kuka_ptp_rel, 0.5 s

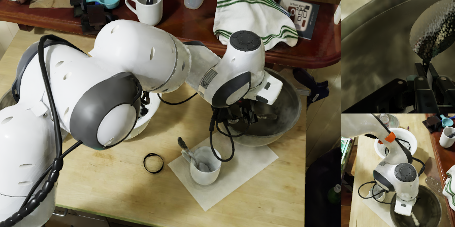R joints -6 28 -20 -111 8 147 26, 595 -293 78, 11 -14 -98, 83 56 1, 8. Camera -53 -310 1025, 51 20 -84, 37 -93 0

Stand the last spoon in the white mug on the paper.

PTP_REL {A1 -2.40, A2 -7.85, A3 -0.72, A4 7.10, A5 3.99, A6 -23.04, A7 0.02}
GRIP(0.2)
